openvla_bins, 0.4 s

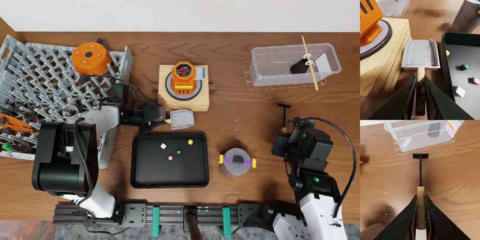R 344 51 702, 16 -41 90, 97 22 -8, 14. L -59 5 784, 82 10 56, 11 94 -33, 14. Camera 789, 0 -33 -94

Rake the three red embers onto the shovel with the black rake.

94 110 123 123 123 118 0 128 128 128 128 128 128 0
